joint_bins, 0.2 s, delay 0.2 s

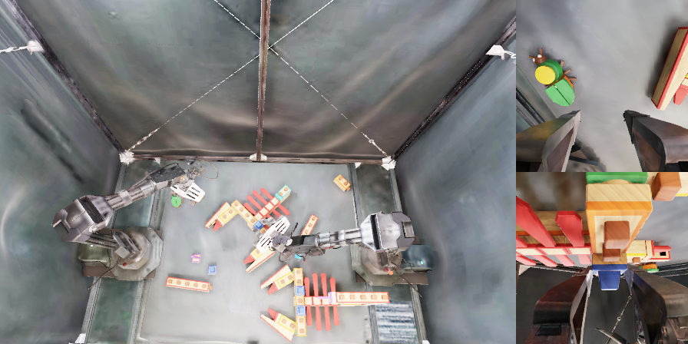R joints 1 13 27 -66 32 -82, 101 -4 81, 49 49 -72, -71 70 0, 29. L joints 45 -8 34 1 66 -19, 190 275 107, -3 2 -100, -47 -88 -1, 46. Camera -220 17 1235, 43 -1 -90, 2 -100 2

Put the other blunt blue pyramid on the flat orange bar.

128 128 128 129 128 127 177 128 128 128 128 128 128 174
